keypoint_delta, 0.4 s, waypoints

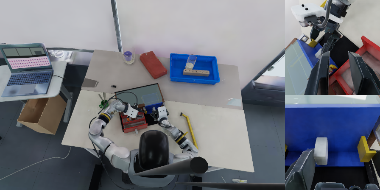R 117 1058 461, -22 42 88, 97 -1 25, 67. L 8 961 386, 84 54 -7, -37 47 -80, 23. Camera 1093, 1 88 48, 100 -1 0

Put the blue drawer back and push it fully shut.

R500499501542498512463498492 L521493501429555478462558467
